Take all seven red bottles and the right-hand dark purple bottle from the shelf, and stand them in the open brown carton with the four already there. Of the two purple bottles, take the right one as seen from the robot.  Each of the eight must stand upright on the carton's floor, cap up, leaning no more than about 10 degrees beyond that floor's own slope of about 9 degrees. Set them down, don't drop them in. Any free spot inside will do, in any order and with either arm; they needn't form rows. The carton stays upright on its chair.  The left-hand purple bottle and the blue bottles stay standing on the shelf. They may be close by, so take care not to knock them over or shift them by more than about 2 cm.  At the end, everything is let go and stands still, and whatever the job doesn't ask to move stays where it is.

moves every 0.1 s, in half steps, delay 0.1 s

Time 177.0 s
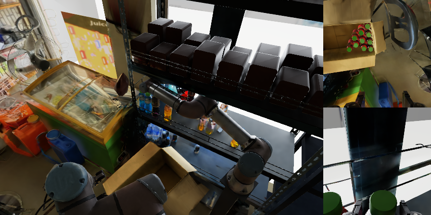C542 R565708551573550546553501415058 L433660319477591535421503439057

R513500505502502501460
R508498503
R504498501502500501460
R502498501502500501460
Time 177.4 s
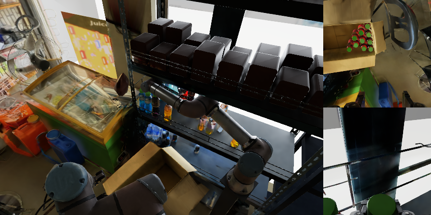C542 R567708551574550546552502415041 L433660319477591535421503439057

R502498501502500501460
R502498501500500500460
hold
hold
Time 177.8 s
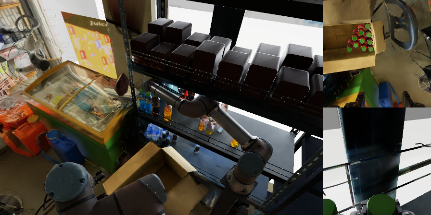C542 R567708552574550546552502415041 L433660319477591535421503439057

hold
hold
hold
hold
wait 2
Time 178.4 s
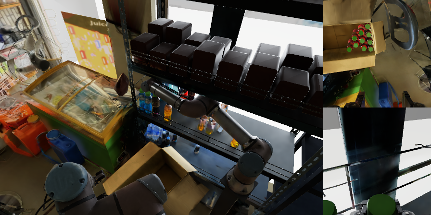C542 R567707552574550546552502415041 L433660319477591535421503439057

R498504499
R498504499
hold
hold
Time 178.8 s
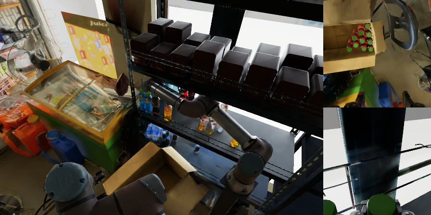C542 R567708552574550546552502415041 L433660319477591535421503439057

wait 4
R502482494500504500490
R503464491500508500490
R501454481500512500490
R496452475500514500490
R476470472500510500490
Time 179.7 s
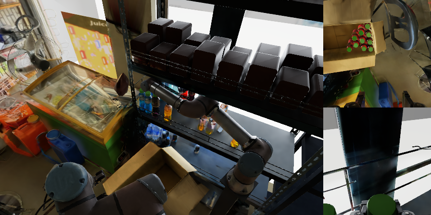C542 R567704550575550544549502413041 L433660319477591535421503439057

R458490470498504499490
R427508479500490494490
R402520488502478490490
R384516491505468487490
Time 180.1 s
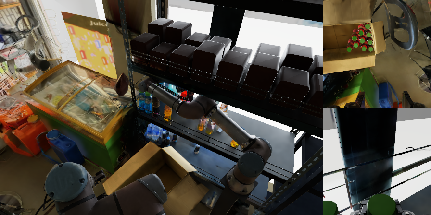C542 R561703547576549543549501413041 L433660319477591535421503439057

R372510494508464484490
R371500487509464486490
R371490480511466487490
R376484472510468491490
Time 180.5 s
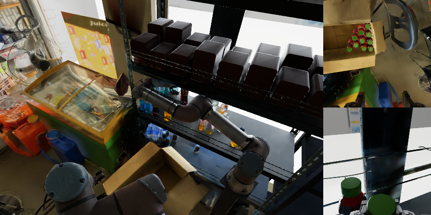C542 R546704546571543556561501421041 L433660319477591535421503439057

R379476464508472495490
R386474452504476500490
R390474440501480503490
R401484421495488509490
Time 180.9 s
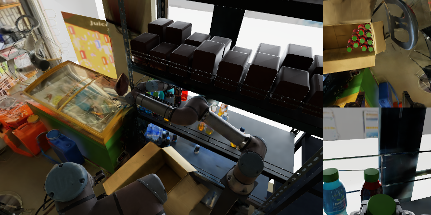C542 R531702541565540565570502429041 L433660319477591535421503439057

R409492405489496513490
R428500395486508516490
R445504390484516515490
R472506407490526511490
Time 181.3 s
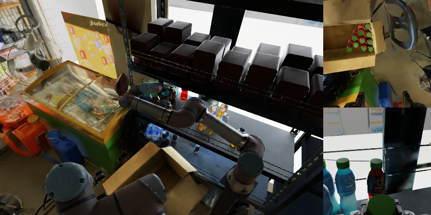C542 R521702530562546563570502429041 L433660319477591535421503439057

R496502424495532507490
R529506438499542504490
R555514448499548502490
R569514446498554499490
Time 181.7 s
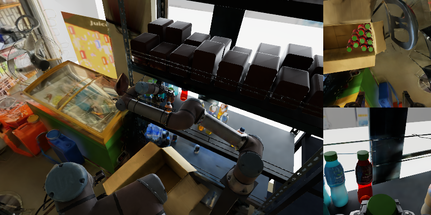C542 R521702521569550553560503420041 L433660319477591535421503439057

R576516443499558497490
R572508433500560496490
R564504424500560496490
R553500413500560496490
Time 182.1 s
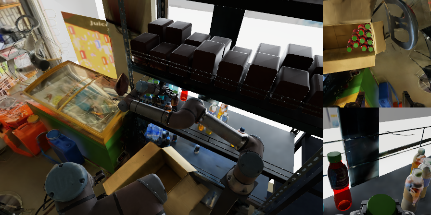C542 R530705514580549535539502408041 L433660319477591535421503439057

R542498404500560496490
R525496396498558495490
R511496389498556495490
R494494395498540493490
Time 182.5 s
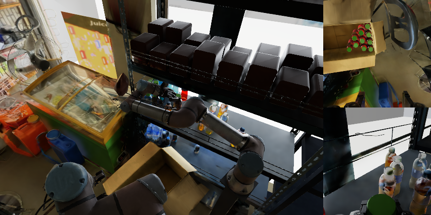C542 R534705502586548514515501401041 L433660319477591535421503439057

R480496403498526493490
R473492424501502492490
R473488441503482492490
R477482458503468491490
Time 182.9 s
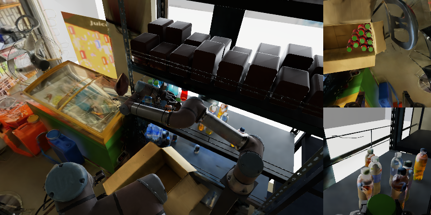C542 R532705492589545506507500400041 L433660319477591535421503439057

R481476472505456491490
R486462480505452491490
R488452485505448493490
R491436488504446495490
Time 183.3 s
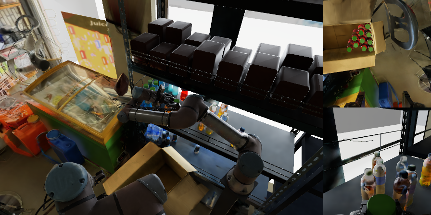C542 R529702488588542523524502403041 L433660319477591535421503439057

R493422489504446495490
R492406486503444499490
R491392484500444500490
R483386470496446505490
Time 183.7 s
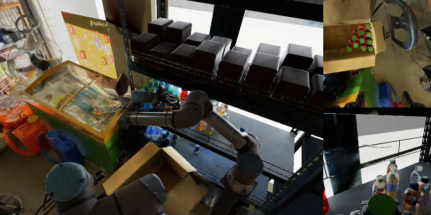C542 R528692487581540543546503411041 L433660319477591535421503439057

R477382458493448508490
R463402438488450510490
R452420423483452513490
R445452418486452508490
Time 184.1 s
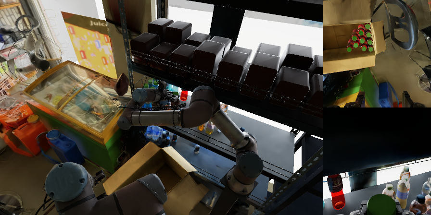C542 R524680481568545557564502423041 L433660319477591535421503439057

R443478417491450501490
R439528422496442500490
R433570426496436499490
R431614428498428499490
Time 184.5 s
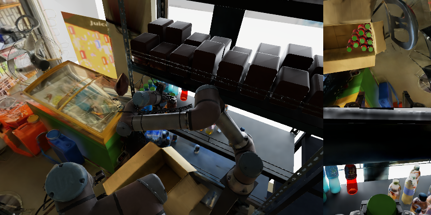C542 R517679471554548569579500439041 L433660319477591535421503439057

R430646430498422499490
R433666428500418500490
R435678427503416499490
R437680428502416501490
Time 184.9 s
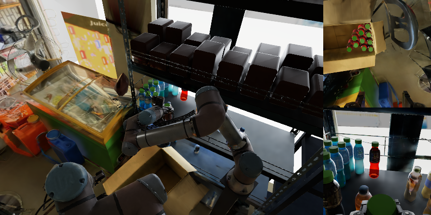C542 R508697463529549582594499467041 L433660319477591535421503439057

R441678429502418501490
R441672429502422501490
R443666430502426501490
R443662430502428501490
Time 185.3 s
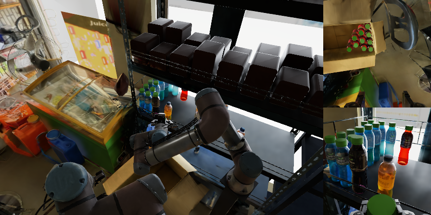C542 R501719454500549587600500500041 L433660319477591535421503439057

R443658428502430501490
R444658426502430501490
R444656426503430499490
R445658422501428498490
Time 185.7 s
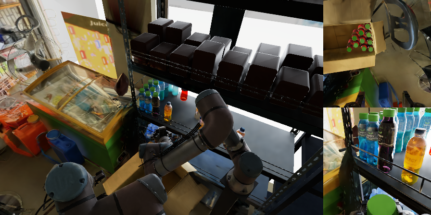C542 R494738446475549583596500529041 L433660319477591535421503439057

R446658421503428499490
R448650421502430501490
R452644423502434501490
R457626431501442503490
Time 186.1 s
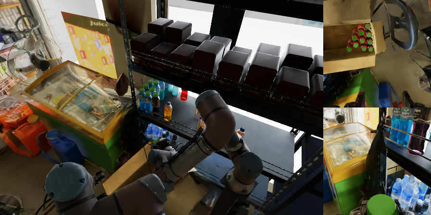C542 R487757436452549573583500556041 L433660319477591535421503439057

R465612438500448500490
R475578457500462500490
R485550471500476500490
R493526485500486500490
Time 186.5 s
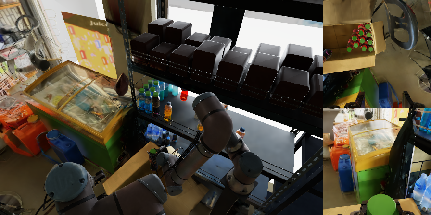C542 R483770429438549562570500571041 L433660319477591535421503439057

R498514493500494500490
R501506498
R502504501
R504502501
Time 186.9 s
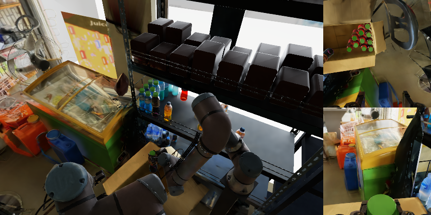C542 R482771428436549560569500573041 L433660319477591535421503439057

hold
hold
hold
hold
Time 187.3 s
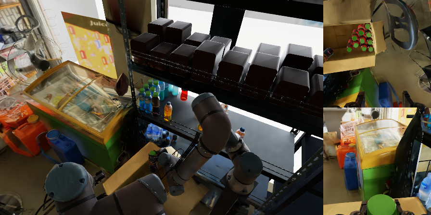C542 R483771428436549560568500573041 L433660319477591535421503439057

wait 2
R495514492500492500490
R490530481502484501490
R482560461502468501490
R478588445500456500490
R473614428500442500490
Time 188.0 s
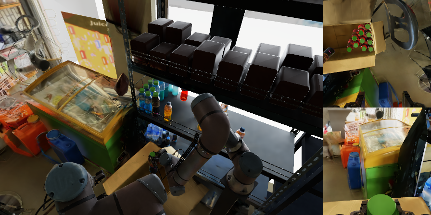C542 R481776426432549555562500578041 L433660319477591535421503439057

R470634414500432500490
R468642407500426500490
R469646404502424501490
R472640409503428499490
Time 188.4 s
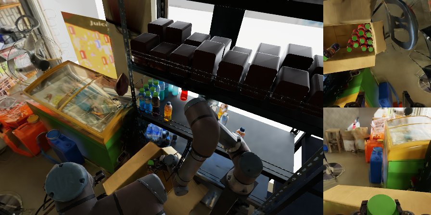C542 R478792416420549534539500592041 L433660319477591535421503439057

R476632414504432495490
R476628421505436491490
R470622425506440489490
R469626429505440487490
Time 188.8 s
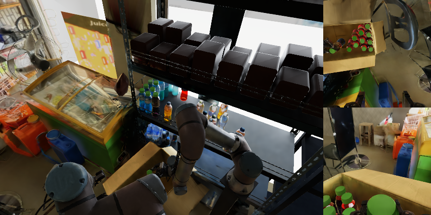C542 R475808406415552511512498599041 L433660319477591535421503439057

R467630433506442485490
R465636438504444482490
R463638444505448481490
R465630457504456482490
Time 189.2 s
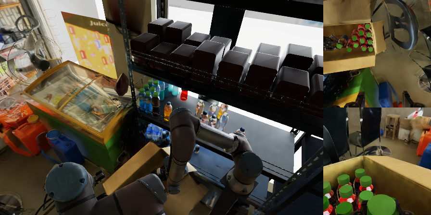C542 R472824398419558493488495599041 L433660319477591535421503439057

R467620469503466486490
R471602481502476488490
R476586489503484491490
R476568491502490494490
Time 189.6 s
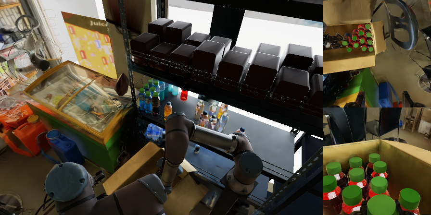C542 R469838395424563483474495597041 L433660319477591535421503439057

R474554490501494496490
R477536492500496500518
R481522493500498500518
R487512495499498502518
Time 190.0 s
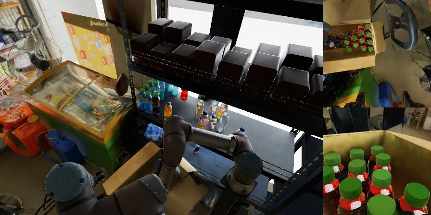C542 R466844394426564482472495596041 L433660319477591535421503439057

R491506497499498502518
R492502497499498502517
R494502498
R494500498
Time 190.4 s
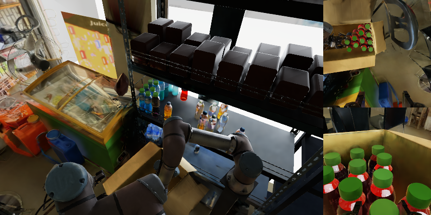C542 R466845394425564481472495596058 L433660319477591535421503439057

R496500499
hold
hold
hold
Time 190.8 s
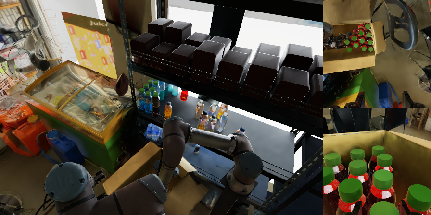C542 R465845394425564481472495596058 L433660319477591535421503439057

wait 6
R510480508496508492500
R518460515495514485500
R530424534495522473500
R541396551498528465500
R549368576501540456500
R555348599503548450500
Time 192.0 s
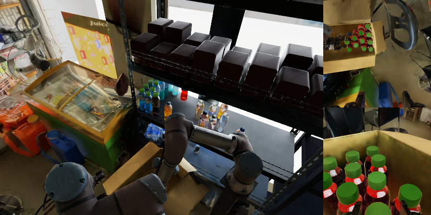C542 R468836398431571487481500598058 L433660319477591535421503439057

R559336618502564448500
R561328631498576446500
R558326637495592449500
R551324640491604454500
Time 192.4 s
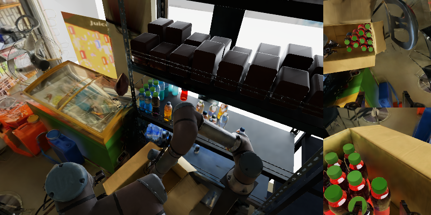C542 R475817412448585503508501600058 L433660319477591535421503439057

R548330635490614464500
R545334632489622472500
R542342624490626481500
R539348619492628486500
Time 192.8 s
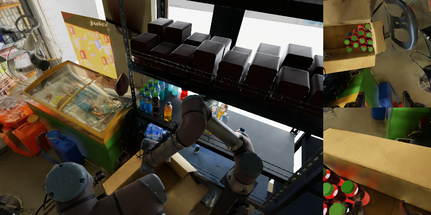C542 R481798428468593520553501585058 L433660319477591535421503439057

R539354614496630494500
R538358612499630497500
R538356610506630500500
R538354610510630502500
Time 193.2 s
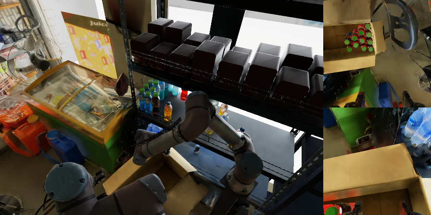C542 R486781442485594531589499545058 L433660319477591535421503439057

R541346615518630502500
R544338618525630503500
R550332625532622499500
R553324628538616495500
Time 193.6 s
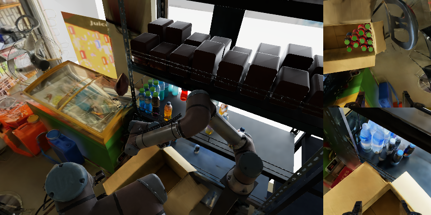C542 R491762456505591541600498492058 L433660319477591535421503439057

R557318630545604489500
R559314630547594481500
R559314628549582476500
R560312626550574469500
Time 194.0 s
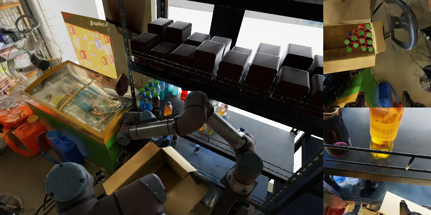C542 R498741471529582549587498451058 L433660319477591535421503439057

R563322625548564467500
R564330622545556463500
R564352615541548464500
R567372608534544466500
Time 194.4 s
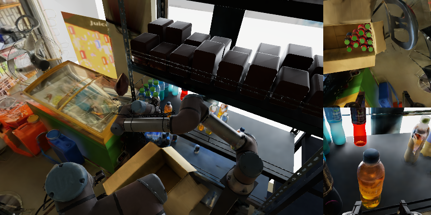C542 R506720486554566553571499429058 L433660319477591535421503439057

R570396605531540467500
R573414603526538469500
R573432608524532470500
R572444612519526471500
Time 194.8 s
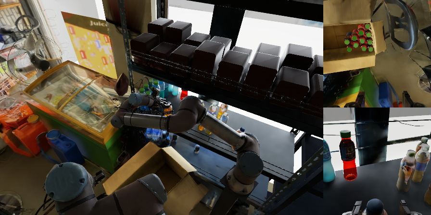C542 R514707499571551550558500418058 L433660319477591535421503439057

R566448622516516474500
R560450633513506475500
R552450647514492480500
R548448660513482481500
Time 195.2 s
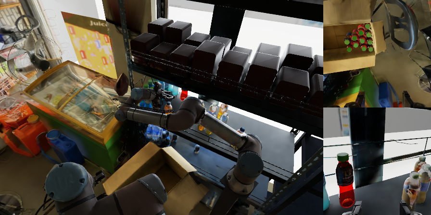C542 R522701513578539548553500415058 L433660319477591535421503439057

R545454668513468483500
R543460672510460484500
R546478658509456488500
R549496644507456494500
